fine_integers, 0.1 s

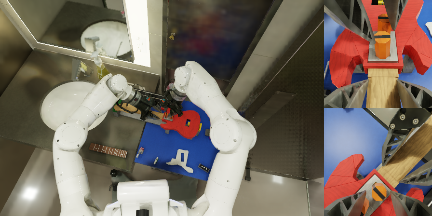R 483 -88 133, -14 28 -95, 89 46 0, 25. L 494 -46 83, -21 -68 -70, -96 29 0, 35. Camera 40 -39 1083, 44 -2 -90, -2 -100 1
48294,-8842,13340,-14845,-24465,-2435,2532,49367,-4575,8279,14476,-19587,6050,3525

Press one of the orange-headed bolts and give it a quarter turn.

48203,-8736,12702,-14867,-24489,-2417,2428,49366,-4575,8308,14471,-19574,6065,0
